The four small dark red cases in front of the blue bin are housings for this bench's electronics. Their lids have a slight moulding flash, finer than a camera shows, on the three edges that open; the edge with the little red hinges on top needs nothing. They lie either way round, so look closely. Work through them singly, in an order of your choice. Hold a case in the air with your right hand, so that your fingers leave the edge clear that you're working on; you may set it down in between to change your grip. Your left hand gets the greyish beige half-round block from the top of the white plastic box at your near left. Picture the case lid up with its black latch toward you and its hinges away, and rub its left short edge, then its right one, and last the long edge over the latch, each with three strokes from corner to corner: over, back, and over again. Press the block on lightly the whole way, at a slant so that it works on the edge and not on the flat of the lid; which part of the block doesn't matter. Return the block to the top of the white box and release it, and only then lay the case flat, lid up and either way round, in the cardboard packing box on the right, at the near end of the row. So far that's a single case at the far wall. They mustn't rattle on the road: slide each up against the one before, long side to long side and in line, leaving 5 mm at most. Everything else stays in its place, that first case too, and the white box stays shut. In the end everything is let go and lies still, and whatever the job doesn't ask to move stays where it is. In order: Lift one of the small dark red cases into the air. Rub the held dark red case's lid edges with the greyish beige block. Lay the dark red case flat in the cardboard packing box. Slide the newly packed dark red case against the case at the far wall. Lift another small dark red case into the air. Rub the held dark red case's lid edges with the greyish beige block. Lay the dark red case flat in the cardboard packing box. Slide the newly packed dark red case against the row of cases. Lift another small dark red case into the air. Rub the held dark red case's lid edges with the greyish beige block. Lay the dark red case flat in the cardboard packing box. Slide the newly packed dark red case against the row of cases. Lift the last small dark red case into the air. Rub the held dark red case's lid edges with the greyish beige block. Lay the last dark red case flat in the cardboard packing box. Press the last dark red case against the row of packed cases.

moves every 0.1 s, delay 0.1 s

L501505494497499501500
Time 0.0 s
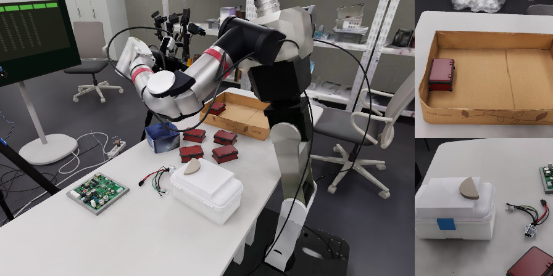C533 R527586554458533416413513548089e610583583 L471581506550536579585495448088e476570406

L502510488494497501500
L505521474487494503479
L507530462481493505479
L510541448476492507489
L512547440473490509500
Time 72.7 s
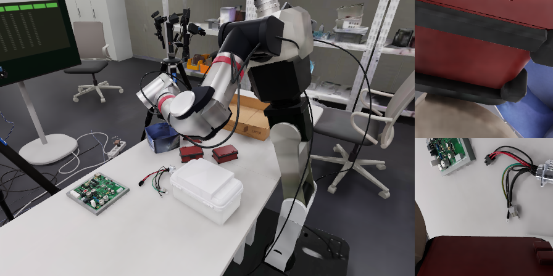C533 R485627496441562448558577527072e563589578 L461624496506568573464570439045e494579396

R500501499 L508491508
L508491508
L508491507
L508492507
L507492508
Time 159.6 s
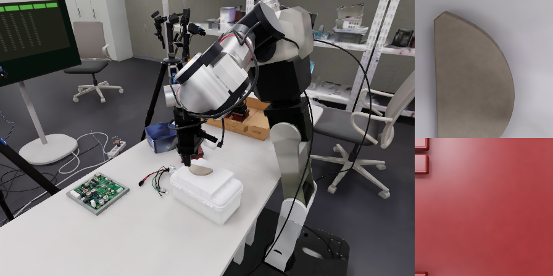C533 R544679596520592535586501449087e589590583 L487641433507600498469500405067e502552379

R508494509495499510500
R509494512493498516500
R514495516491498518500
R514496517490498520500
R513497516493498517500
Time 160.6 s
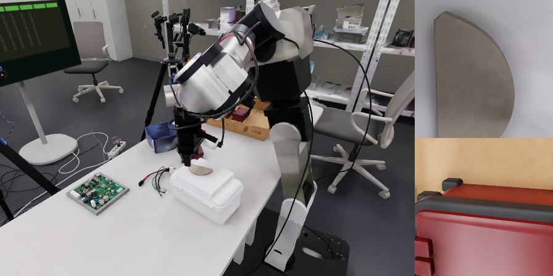C533 R550676606477596514583527451087e612572590 L487641433507600498469500405067e502552379

R488500507
R489501506
R490501505
R492501504
R494501503
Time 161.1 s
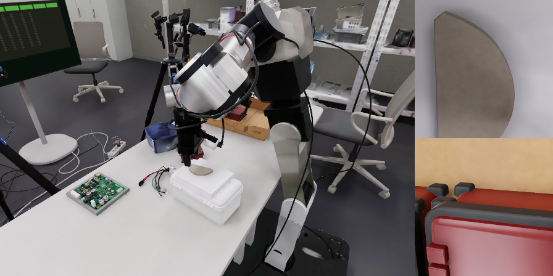C533 R545676609477596514583527451087e609573591 L487641433507600498469500405067e502552379

R495500503
R497501502
R498500502
R498500501
hold
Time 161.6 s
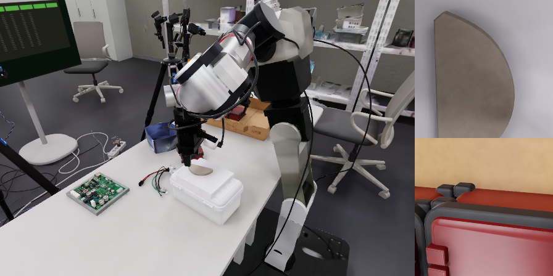C533 R544676610477596514583526451088e608573592 L487641433507600498469500405067e502552379

R500496498
R502491495
R499474490
R495460487
R490450485e511476507
R491447483e509474507
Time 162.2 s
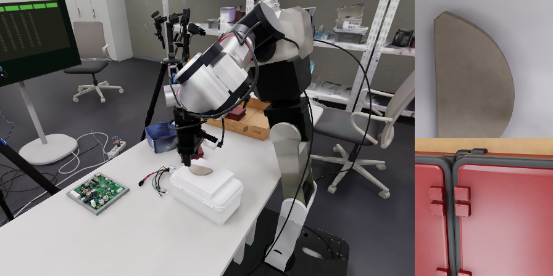C533 R542663605477596514583527451088e610567594 L487641433507600498469500405067e502552379

R493461487
R497476493
R500490497
R500497499
hold
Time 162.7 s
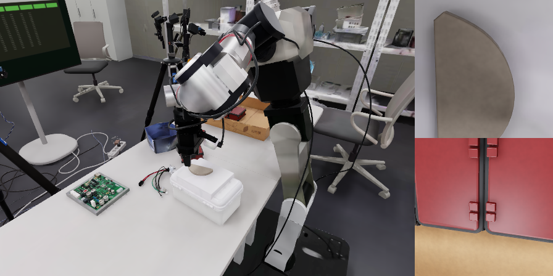C533 R539648601477596514583527451088e612559596 L487641433507600498469500405067e502552379

hold
R498500496500498500500
R494500492500496500500
R485499483501489499500
R479499476501484499500
R470499466501478499500
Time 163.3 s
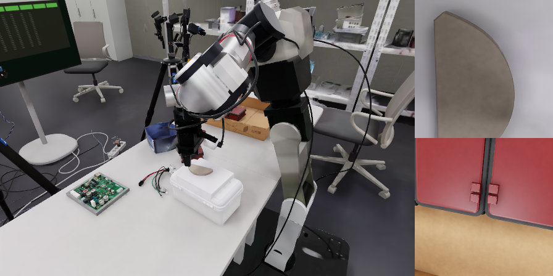C533 R536648596477596512588526461088e609562596 L487641433507600498469500405067e502552379

R465501461502473498500
R461501457503469499500
R462503458504468499500
R462505459506466498500
R462506458507465499500
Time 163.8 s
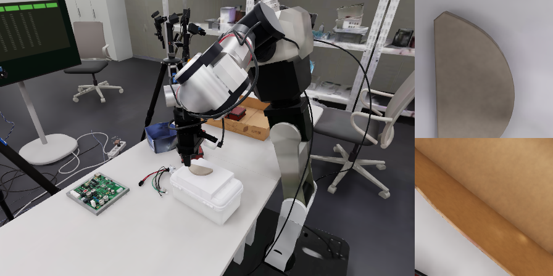C533 R518649575476597505596524514088e592573595 L487641433507600498469500405067e502552379

R461508458508463500500e454522485
R463510459510462499500e453520481
R463512459512463499500
R463513459514462500500
R469511466513467501500
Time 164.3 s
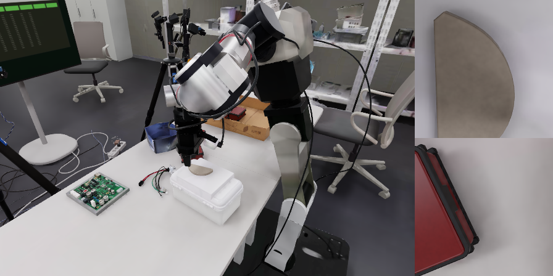C533 R499655552474596505563513577088e568583586 L487641433507600498469500405067e502552379

R475510472511473501500
R483508483508483500500
R489504488505490500500
R494502496503495500500
R498501499
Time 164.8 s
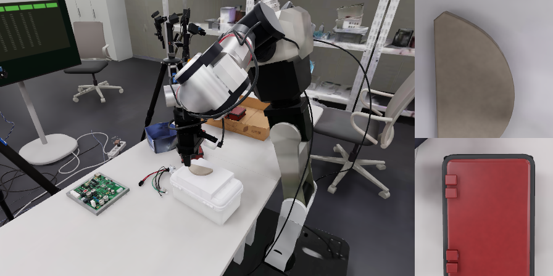C533 R489658541471595509531500595088e554585578 L487641433507600498469500405067e502552379

hold
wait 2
R498505501 L502502499
R497510502 L504504499
R493521503 L509511498500501502500
R491532504 L513516498501502503500e508504498
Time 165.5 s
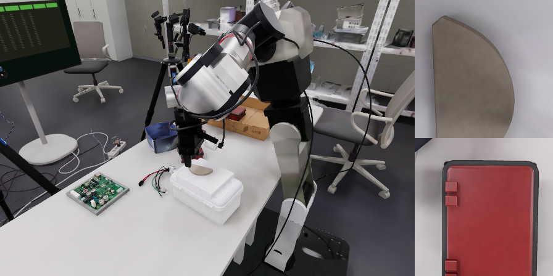C533 R487662542470595510530500595088e553585576 L487643433505600498469500405067e503553378

R491534505 L515516498501502502500e508505498
R492533504 L512515497501502502500
R492528503 L508515499
R494525503 L505515499
R495520502 L501512500
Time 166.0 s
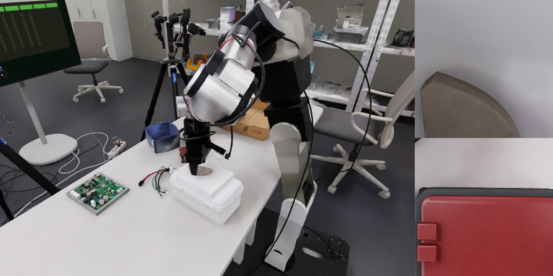C533 R482677544470595510530500595088e550589569 L492651432502600499466500406067e507557378

R497517501 L501510500
R499510499 L500506500
R500505499 L500503501
R500503499500501500460 L500501501500501501460
R501501499500501500460 L500500500500501501460
